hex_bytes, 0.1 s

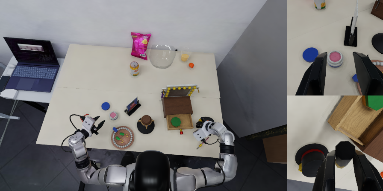R 335 886 202, -16 94 31, -64 -33 70, 21. L -226 828 218, 53 42 73, 81 0 -59, 34. Camera 1001, 1 92 40, 100 -1 0

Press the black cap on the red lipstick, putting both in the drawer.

81C84B8208417D3720FFF800800800800800800906
